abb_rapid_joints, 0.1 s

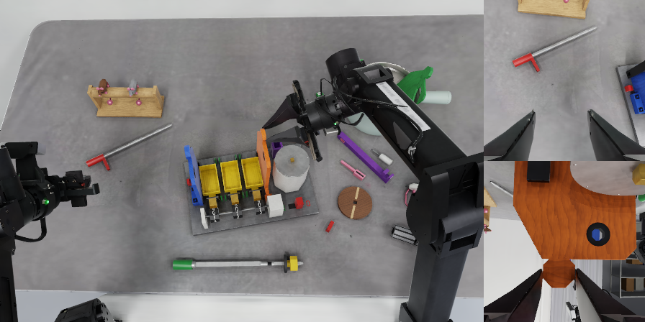R joints 16 118 100 -55 -67 104, 375 -26 177, -17 89 -43, -98 -20 -3, 26. L joints 19 55 58 -57 19 10, 251 332 214, 59 -10 -80, 1 -99 13, 40. Camera -1 2 866, 41 4 -91, 2 -100 -3
T_ROB_R: MoveAbsJ [15.5,118.1,99.7,-54.8,-66.6,103.8], vmax, fine, tool0;
T_ROB_R: g_MoveTo 25.8;
T_ROB_L: MoveAbsJ [18.9,54.9,58.1,-57.4,19.0,10.2], vmax, fine, tool0;
T_ROB_L: g_MoveTo 39.8;

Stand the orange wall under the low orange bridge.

T_ROB_R: MoveAbsJ [15.8,116.9,97.8,-54.9,-66.1,104.3], vmax, fine, tool0;
T_ROB_R: g_MoveTo 0.0;
T_ROB_L: g_MoveTo 40.0;
